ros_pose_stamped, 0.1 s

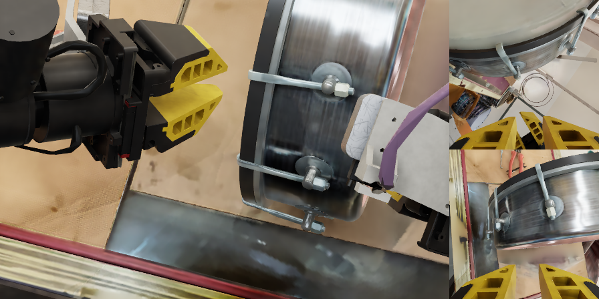R 202 -171 370, 46 49 -74, 89 -25 39, 18. L 241 -20 387, 40 -81 -42, 60 -12 79, 20. Camera -60 -81 1035, 36 6 -93, 11 -99 -2
right_pose: {position: {x: 0.2015, y: -0.1714, z: 0.3704}, orientation: {x: -0.704, y: -0.611, z: -0.359, w: 0.037}}
right_gripper: {position: 0.0179}
left_pose: {position: {x: 0.2408, y: -0.0202, z: 0.3873}, orientation: {x: 0.747, y: 0.392, z: -0.011, w: 0.537}}
left_gripper: {position: 0.0197}

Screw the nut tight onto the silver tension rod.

right_pose: {position: {x: 0.2047, y: -0.1706, z: 0.3693}, orientation: {x: -0.705, y: -0.611, z: -0.359, w: 0.032}}
right_gripper: {position: 0.0166}
left_pose: {position: {x: 0.2402, y: -0.0188, z: 0.3871}, orientation: {x: 0.751, y: 0.390, z: -0.011, w: 0.534}}
left_gripper: {position: 0.0199}
